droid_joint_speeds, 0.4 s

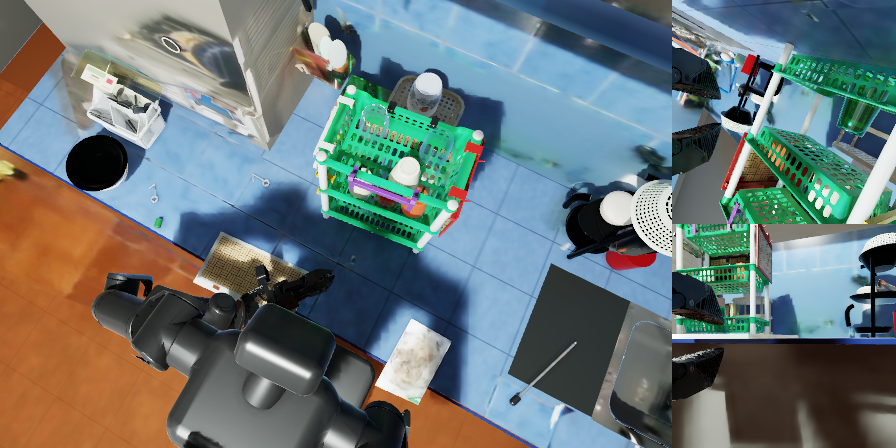R joints 42 -29 20 -55 -114 4 88, 58 -353 3, 98 19 0, 0 0 -100, 26. L joints 8 52 -61 -117 134 -12 -39, 297 23 163, 77 -63 7, 20 35 91, 26. Camera 124 -81 1435, 24 12 -96, 46 -89 0

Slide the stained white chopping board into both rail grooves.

[0.01, -0.03, -0.02, -0.18, -0.03, -0.04, -0.15, 0.71, 0.00, 0.00, 0.00, 0.00, 0.00, 0.00, 0.00, 0.71]
